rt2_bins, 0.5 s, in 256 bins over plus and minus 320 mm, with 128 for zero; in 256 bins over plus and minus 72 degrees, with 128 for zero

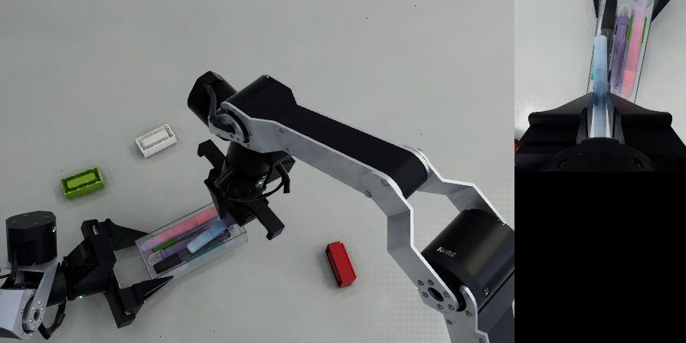R 311 8 81, -13 24 -96, 83 56 3, 14. L 277 123 24, 35 -78 -52, 91 41 1, 72. Camera 31 -16 719, 49 -3 -87, -7 -100 0

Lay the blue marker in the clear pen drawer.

0 124 147 119 131 135 115 255 128 128 128 128 128 128 73
